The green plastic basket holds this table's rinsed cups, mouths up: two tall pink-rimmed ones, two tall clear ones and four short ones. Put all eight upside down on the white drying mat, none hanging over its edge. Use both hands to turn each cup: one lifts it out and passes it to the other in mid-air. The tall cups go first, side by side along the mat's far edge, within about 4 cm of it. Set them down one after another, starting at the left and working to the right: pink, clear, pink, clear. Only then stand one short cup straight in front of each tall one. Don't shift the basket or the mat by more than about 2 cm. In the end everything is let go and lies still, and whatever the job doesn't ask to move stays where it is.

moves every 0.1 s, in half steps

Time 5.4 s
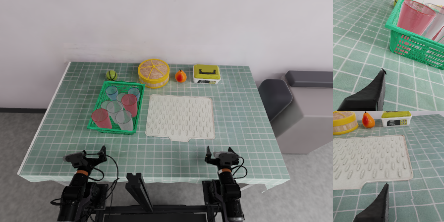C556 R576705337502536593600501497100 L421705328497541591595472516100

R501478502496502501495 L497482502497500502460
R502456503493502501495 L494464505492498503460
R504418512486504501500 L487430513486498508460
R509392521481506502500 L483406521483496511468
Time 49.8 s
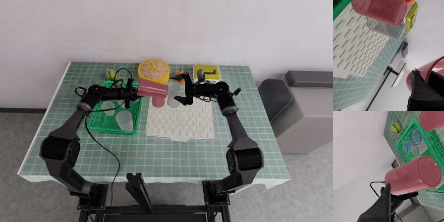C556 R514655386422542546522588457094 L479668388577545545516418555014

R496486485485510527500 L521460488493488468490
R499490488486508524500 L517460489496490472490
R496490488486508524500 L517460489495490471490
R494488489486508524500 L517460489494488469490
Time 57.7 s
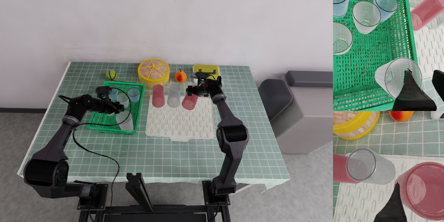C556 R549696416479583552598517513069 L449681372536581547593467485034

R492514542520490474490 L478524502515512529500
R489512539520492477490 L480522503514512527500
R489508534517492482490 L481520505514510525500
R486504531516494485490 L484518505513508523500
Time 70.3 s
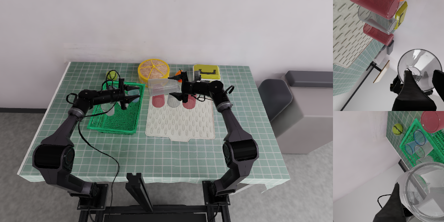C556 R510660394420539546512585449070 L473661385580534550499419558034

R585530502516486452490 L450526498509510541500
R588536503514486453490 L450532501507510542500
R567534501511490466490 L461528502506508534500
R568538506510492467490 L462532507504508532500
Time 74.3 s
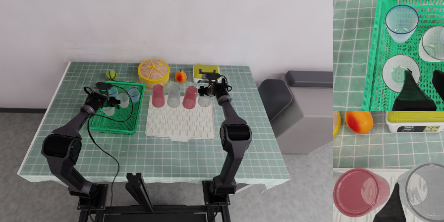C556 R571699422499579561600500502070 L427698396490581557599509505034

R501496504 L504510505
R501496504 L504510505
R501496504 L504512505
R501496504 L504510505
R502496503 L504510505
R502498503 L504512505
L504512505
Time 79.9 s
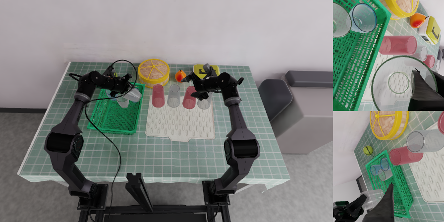C556 R532665396442566548557574466086 L464667396553569548565430529014

R446474466489504534500 L557444492496498465490
R443470466488506537500 L559440492495496461490
R436468463486506541500 L564438494495494458490
R451476470487504533500 L550448496499496466490
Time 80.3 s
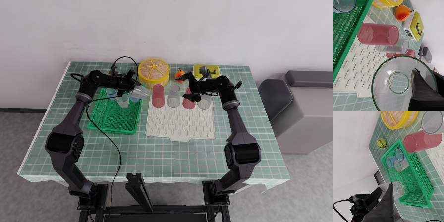C556 R522660392433557547541582459086 L473660395564560547549420535014

R451474470489504534500 L550446496499494463490
R451476470489504534500 L546448497499494463490
R458478472490506533500 L542452495497494464490
R460480475489504531500 L538452493496496465490
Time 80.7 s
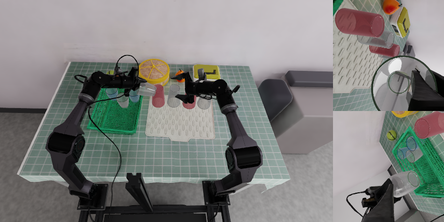C556 R515656389426547548525585455086 L480656396571550549534414539014

R466482476489504529500 L534454494497496467490
R470484478491502527500 L529456492500496470490
R474488480493502523500 L525460493500496474490
R479490483493500518500 L518462491501498479490
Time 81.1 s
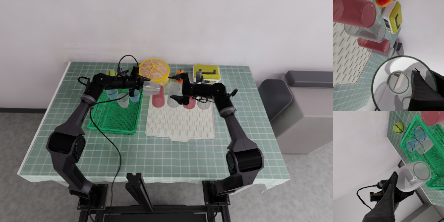C556 R510654387422540549513586451086 L485654396576543549522412543014

R482492483494500515500 L515460491502498480490
R482492483494500515500 L515458491504498479490
R481492482493500518500 L518458491504498479490
R482490483493500518500 L518458491504498479490
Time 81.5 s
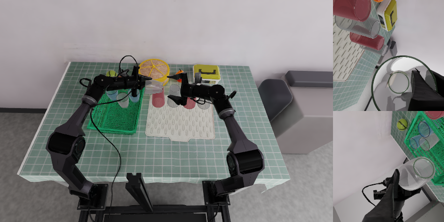C556 R508652386421535550506586449086 L487653396578537550513411545014

R486494485495500514500 L513462490503500485490
R492496486496498508500 L505466491504500489490
R496498488 L503470490507502492490
R496500488 L501470492506502495490
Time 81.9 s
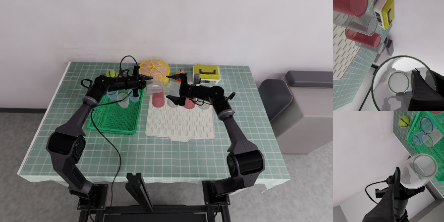C556 R507652385420533550503585448086 L488652396579534551509411545014

R496500488 L500470490506502495490
R496500488 L500470490506500495490
R496500488 L501470492506500495490
R496500488 L501472492506500495490
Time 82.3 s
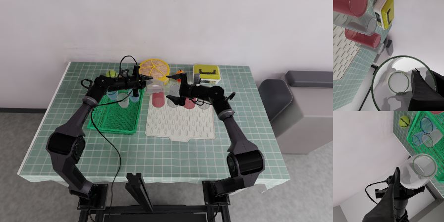C556 R507652385420533550503585448086 L488652396579534551509411545014

R496500488 L501472492506502495490
R494500489 L501472489506502495490
R495500491 L501470489506502495490
R498502494 L501472489505502496490
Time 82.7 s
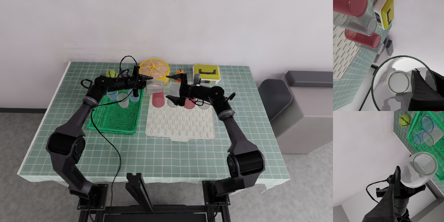C556 R506651385420532550501585447086 L488652396579534551509411545014

R498502494 L501470492505502496490
R498502494 L503470490506502495490
R498500494 L501470489506502495490
R499500496 L500470490506502495490
R498500497 L501472492506502495490
R498502497 L500472490506502495490
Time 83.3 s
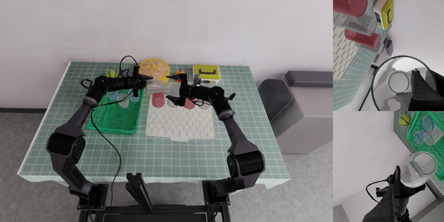C556 R506651385419532550501585447086 L488652396579534551509411545014

R498500497 L501470489505502496490
R498502497 L500472490505502496490
R498502497 L500472490505502496490
R498502497 L500470490506502495490
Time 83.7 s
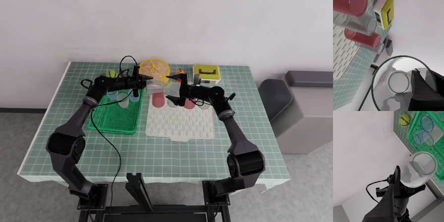C556 R506651385419532550501585447086 L488652396579534551509411545014

R498500497 L500470490506502495490
R498502497 L500472490505502496490
R498502497 L500472490505502496490
L500472490505502496490
L500472490506502495490
L500472490506502495490
L500472490508502497490
L500472490505502496490
L500470490505502496490
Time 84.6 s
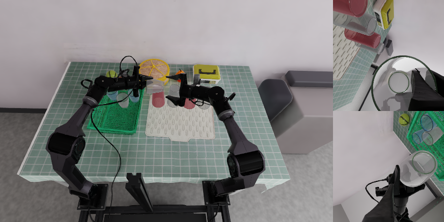C556 R506651384419532549502585447086 L488652396579534551509411545014

L501470492505502496490
R480512513 L500470490506502495490
R458524527501500502500 L500470490506502495490
R442536542501500504500 L500470490508502497490
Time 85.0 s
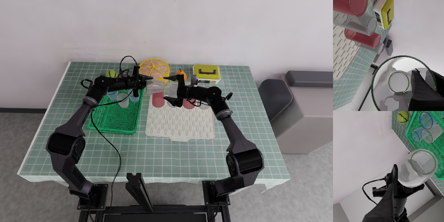C556 R502654385418532547503585447086 L488652396579534551509411545014

R437540556 L500470490506502498490
R457526546 L500472490505502496490
R473516536 L500470490506502495490
R482508529 L501470492508502497490
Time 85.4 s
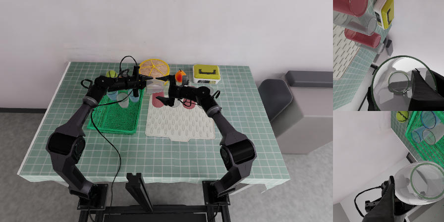C556 R494659389417531546502585447086 L488652396579534551509411545014

R488504524504504502460 L501470492508502497490
R495502519501504502460 L500470490506502495490
R499500516501504502470 L500470490506502495490
R501504512500502500480 L501468492506502495490
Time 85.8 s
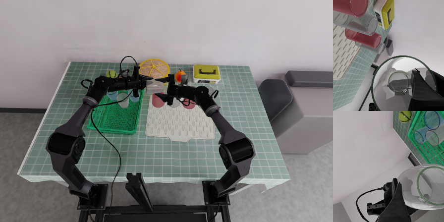C556 R493659391417530547501585448064 L488652396579534551509411545014

R500504510500502500480 L501468492506502495490
R499504511500502500480 L501468492506502495490
R500504510 L501468492506502495521
R500504510 L501468492506502495521
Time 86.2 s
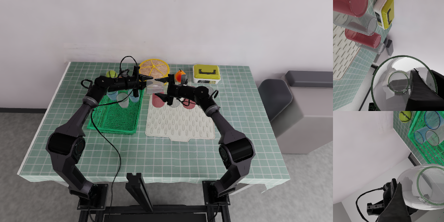C556 R493659391417530547501585448064 L488652396579534551509411545025

R500504510 L501470492505502496517
R499502508 L499480493
R500504510 L502486493
R500504510 L504490492
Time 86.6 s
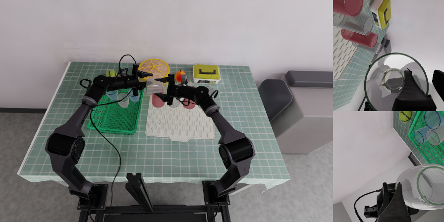C556 R493659391417530547500585448063 L488650396579532552508410543034

R500504510 L504490492
R506504508 L497490490
R512504509 L487488487
R526506510 L472488484
R540508512 L458488479
R544514511504498489490 L454500480502506506500
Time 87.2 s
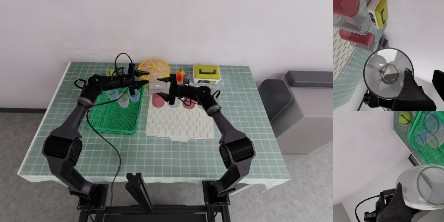C556 R496660393418530548501585448063 L483646394579530553507409541034

R536516507511492484490 L453516486504508515500
R525522503518486474490 L455532491507512525500
R521528504523482467490 L456540496509516531500
R516536508526480462490 L457546500515518539500
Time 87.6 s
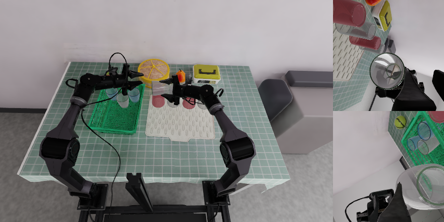C556 R500664392418537544515588456063 L476647393579536550519408536034

R513540510528478461490 L458552507516520543500
R510546513528478461490 L459566512516520546500
R507548512528478461490 L457572516516520546500
R503552513529478460490 L458576517516520546500
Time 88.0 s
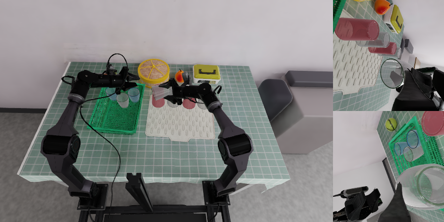C556 R502672394421547540538588471063 L470654394575547546542412522034

R499552511529478460490 L459574519516520546500
R493554511529478460490 L458576520515520549500
R492556509529478460490 L458578520515520549500
R491556512531478461490 L458580520515520549500
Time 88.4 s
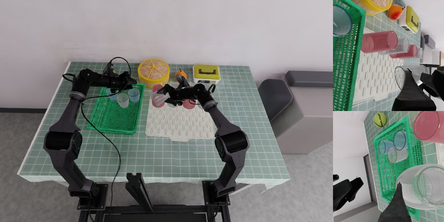C556 R501681394427558536558581490063 L465663397567559545564423507034

R493554518531478461490 L458580520514520547500
R493554521532480460490 L457580523516520546500
R492554522532480460490 L457578526517520548500
R492552522533480461490 L455578527518520547500
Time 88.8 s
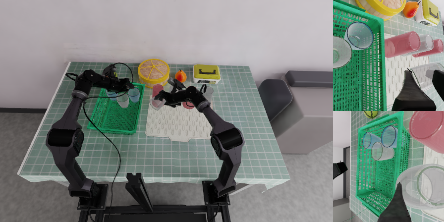C556 R499691395435567536574567510063 L459672400557570544580441491034

R492552522533480461490 L458578527520518548500
R492550522533480461490 L462580527518518547500
R492550522533480461490 L466582524517518548500
R493550521532480460490 L466582524517518548500
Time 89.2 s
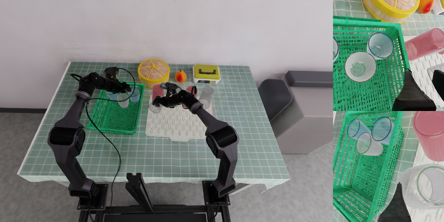C556 R497700397444573538583548529063 L453681404544576548590463476034

R493548521532480460490 L464582523517520548500
R495546519532480460490 L466576521516520546500
R495538519530480464490 L471570518513518543500
R498526517525486473490 L478556514510512533500
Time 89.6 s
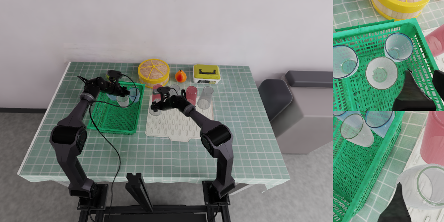C556 R495707398454578542585526545063 L449689407532579552592486464034

R501520517523488477490 L483550511508510529500
R501516517521490478490 L485548509507508525500
R499514516520490480490 L485546509506508524500
R500512513516492485490 L486544508503508520500
